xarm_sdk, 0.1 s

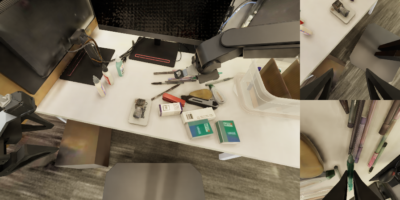R 576 -184 43, 33 -25 -91, 94 21 28, 9. L 292 243 171, 24 -43 -87, -87 -50 0, 56. Base. Camera 219 26 461, 50 0 -87, 0 -100 0
right.set_servo_cartesian([575.7, -184.0, 43.5, 163.1, 17.6, 97.6])
right.set_gripper_position(79)
left.set_servo_cartesian([291.9, 243.0, 170.5, 179.9, -29.4, -60.3])
left.set_gripper_position(480)
base.move(0.0, 0.0, 0.0)

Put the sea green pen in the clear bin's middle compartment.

right.set_servo_cartesian([572.0, -185.2, 50.8, 162.5, 16.9, 95.0])
right.set_gripper_position(0)
left.set_servo_cartesian([291.9, 243.0, 170.4, 179.9, -29.3, -60.3])
left.set_gripper_position(486)
